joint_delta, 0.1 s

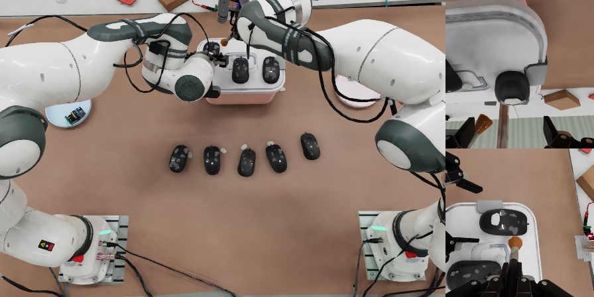R joints 52 36 -16 -74 16 131 -55, 629 4 295, 26 28 -92, 97 -11 24, 14. L joints -18 20 -22 -114 90 149 72, 588 96 234, 76 -8 -65, 12 99 1, 86. Camera -37 31 1053, 32 2 -95, -1 -100 -3

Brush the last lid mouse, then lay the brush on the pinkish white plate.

R498506501509502498500486 L500504500506498499501501
